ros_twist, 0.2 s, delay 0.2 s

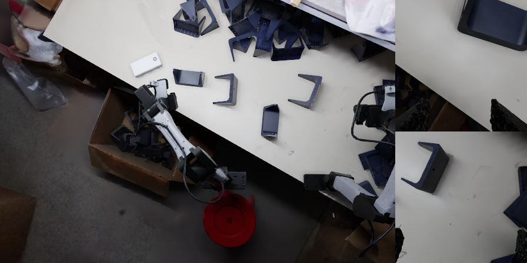R 281 -267 1049, 47 3 -88, 1 -100 -2, 94. L 366 461 880, 43 -8 -90, 11 -98 14, 52. Camera 137 215 1939, 8 11 -99, 0 -99 -11

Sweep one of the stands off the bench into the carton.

right_twist: {linear: {x: 0.000, y: 0.000, z: 0.000}, angular: {x: 0.00, y: 0.00, z: 0.00}}
right_gripper: {position: 0.094}
left_twist: {linear: {x: 0.129, y: -0.070, z: 0.004}, angular: {x: 0.16, y: 0.05, z: -0.24}}
left_gripper: {position: 0.051}
